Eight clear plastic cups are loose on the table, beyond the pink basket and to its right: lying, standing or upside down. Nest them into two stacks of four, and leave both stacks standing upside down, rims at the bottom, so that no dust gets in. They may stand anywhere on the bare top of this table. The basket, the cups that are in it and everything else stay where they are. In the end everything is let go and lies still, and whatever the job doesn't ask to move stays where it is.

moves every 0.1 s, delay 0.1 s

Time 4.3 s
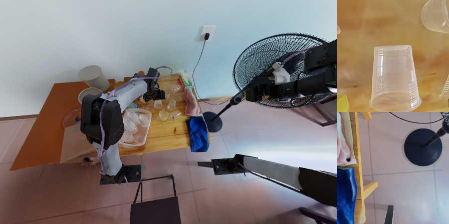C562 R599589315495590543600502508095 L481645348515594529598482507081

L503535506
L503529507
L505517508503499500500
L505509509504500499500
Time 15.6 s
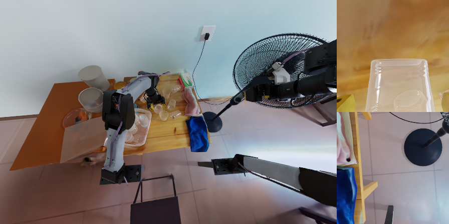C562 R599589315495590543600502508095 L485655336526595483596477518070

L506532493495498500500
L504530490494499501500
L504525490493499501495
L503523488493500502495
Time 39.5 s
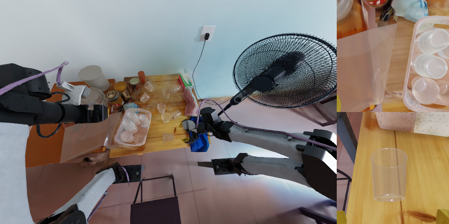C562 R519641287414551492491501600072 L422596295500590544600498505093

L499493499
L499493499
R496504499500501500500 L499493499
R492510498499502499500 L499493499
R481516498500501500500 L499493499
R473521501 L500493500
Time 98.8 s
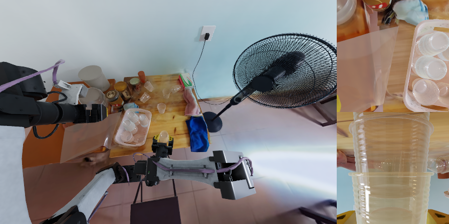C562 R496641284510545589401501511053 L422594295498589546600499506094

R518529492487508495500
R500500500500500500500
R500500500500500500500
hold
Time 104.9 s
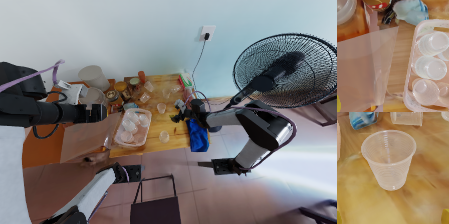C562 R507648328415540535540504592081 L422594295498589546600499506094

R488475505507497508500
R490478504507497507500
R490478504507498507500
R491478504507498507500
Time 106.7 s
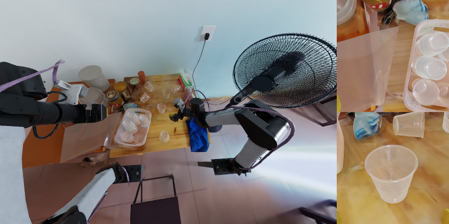C562 R505645329413536535538503592081 L422594295498589546600499506094

R496487502504499504500
R497489501503499503500
R497490501503499503500
R497490501503500503500
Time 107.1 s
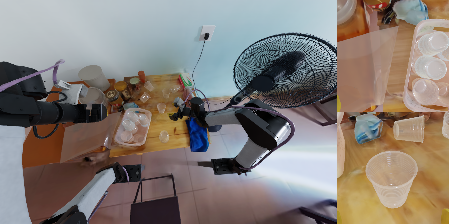C562 R504644329413534535538503593081 L422594295498589546600499506094

R497491501503500503500
R497491502503500503500
R498491502503500502500
R498492502503500502500
R498492502503500502500
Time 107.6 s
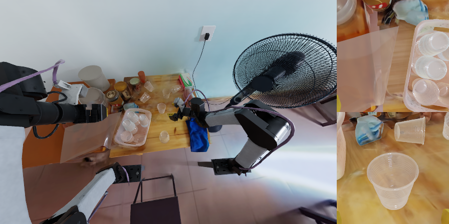C562 R504644329412534534537503593081 L422594295498589546600499506094

R491492505504500503500
R484491508505500504500
R472500513506501504500
R465509517506501504500
R467514518505502504500
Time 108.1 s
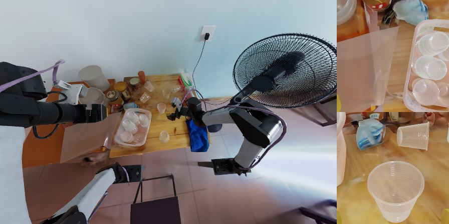C562 R498645331411531533536501593081 L422594295498589546600499506094

R472514517504503503500
R481506515504504503500
R485499513504503504500
R490495511504503503500
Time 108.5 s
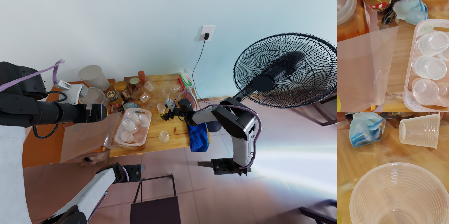C562 R489653334411531533535501594081 L422594295498589546600499506094

R493495509503503503500
R496495507503503502495
R498495505502502502495
R499495504502502502491
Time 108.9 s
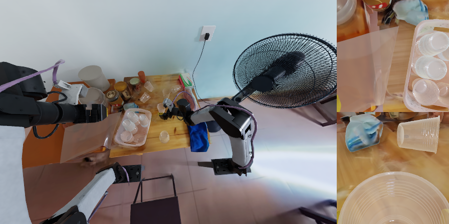C562 R487653335411530534536500593078 L422594295498589546600499506094

R499494504502502502491
R499494504502502502491
R499494505502502502491
R499494504502502502491
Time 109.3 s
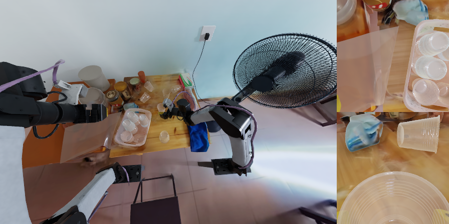C562 R487653335411530534536500593065 L422594295498589546600499506094

R499494504503502502491
R499494505503502502491
R499494504503502502491
R499495504502502502491
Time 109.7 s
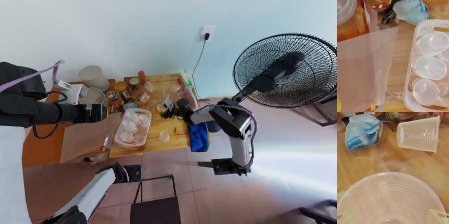C562 R487653335411530535536500593057 L422594295498589546600499506094

R499495504502502502495
R499495504502501502495
R503492503500502498495
R507489501497503493506
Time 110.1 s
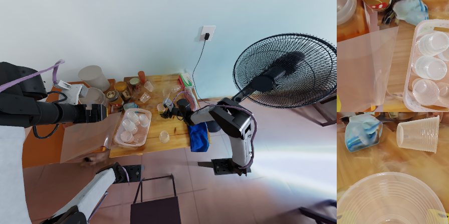C562 R487653335411530535536500593057 L422594295498589546600499506094

R517486492495503480500
R527483483494503469500
R534484475495499458500
R539492469494496451500
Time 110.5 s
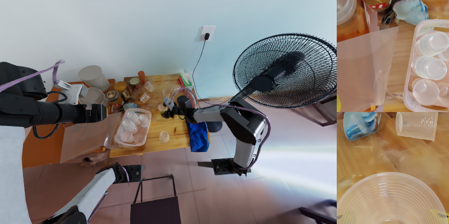C562 R491649333419547534538499593057 L422594295498589546600499506094

R544511467491491444500
R552528462487488439500
R557528460485484438500
R559524459484480438500
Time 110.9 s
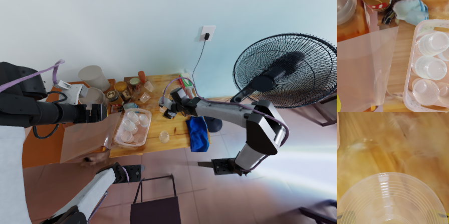C562 R496645327445580525527488596057 L422594295498589546600499506094

R558519460484477441500
R557512461484475444500
R552511465485476451500
R546510470486477457500
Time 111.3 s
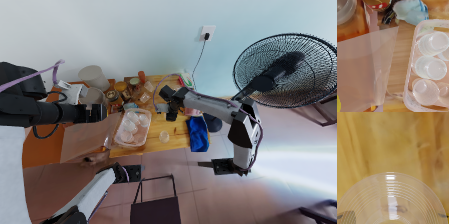C562 R504649320487599509501491600057 L422594295498589546600499506094

R538514477488482467500
R531515483490487474500
R522516491494492484500
R512516498498496492500
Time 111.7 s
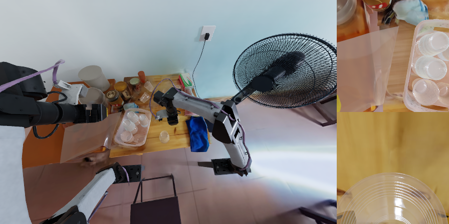C562 R510654315513599499484503599057 L422594295498589546600499506094

R505511503501498498500
R500510506502499500500
R502508504
R505506502
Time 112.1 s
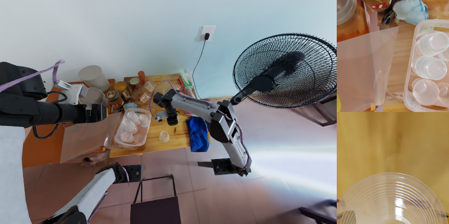C562 R509657316513599501483501598057 L422594295498589546600499506094

R507505500499499497500
R509505499499499496500
R510505498499499496500
R510505498498499496500
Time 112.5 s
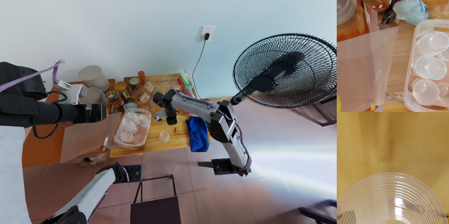C562 R508657317511599502483500598057 L422594295498589546600499506094

R511505497498499495500
R511504497498499495500
R511504497498499495500
R511504497498499495500
R511504497498499495500
R510504496498499495500
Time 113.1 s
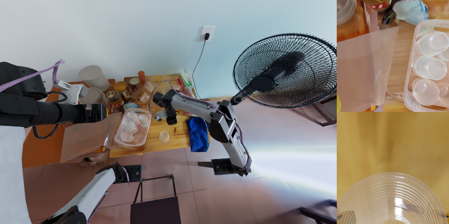C562 R508657317511599503482499598057 L422594295498589546600499506094

R509504496498500496500
R507503497498500497500
R506502498
R504501498
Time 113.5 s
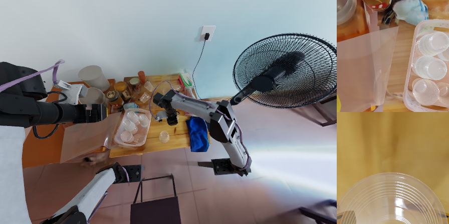C562 R509658316514599502482501598057 L422594295498589546600499506094

R504501497
R503501498
R503501498
R503501498
R503501498
R503500498
R503500499
R503501499
R503501499
R503500497499500498528
R505500496499500498528
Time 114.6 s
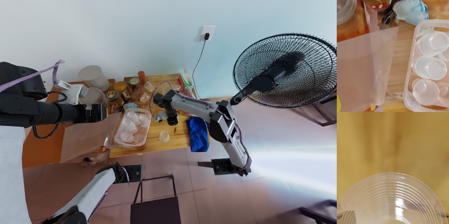C562 R510658316515599501482501598063 L422594295498589546600499506094

R497487499500500502516
R489474502501500506500
R482458507502499518500
R477446513503498530500
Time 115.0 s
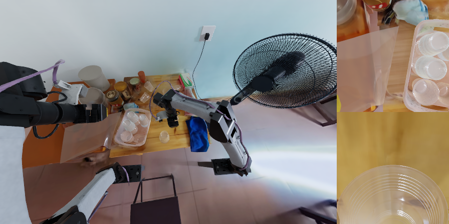C562 R509656316514599501482501598084 L422594295498589546600499506094

R489443510502498542495
R500440511504498551495
R506444510507497554492
R502449512512495555494
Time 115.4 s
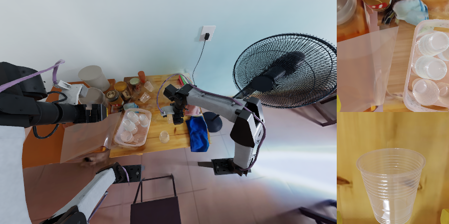C562 R514646316484599499484499599078 L422594295498589546600499506094

R497455512515493550495
R497459511517493544500
R490477507513493532500
R486496503508493522500
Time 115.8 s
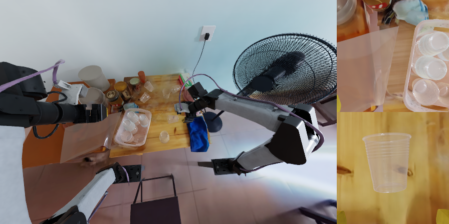C562 R523641317449586504488488598073 L422594295498589546600499506094

R484502501504494513500
R486502498501496508500
R489497500501497507500
R490494500501498506500
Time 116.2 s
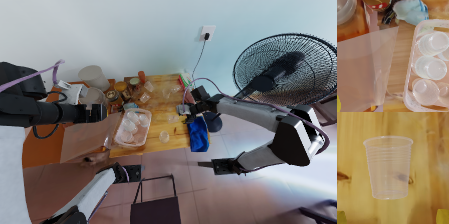C562 R522644317442581504486485598073 L422594295498589546600499506094

R491493499501498506500
R491493499501498506500
R491493499502498506500
R491493500502498506500
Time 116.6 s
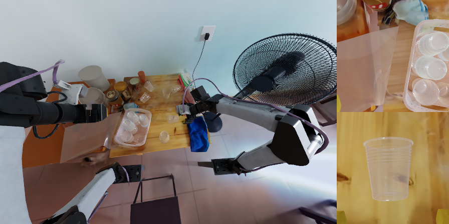C562 R521644317441581504486485598073 L422594295498589546600499506094

R492493500501498505500
R491492500501498505500
R491492500501498505500
R491491500502498506500
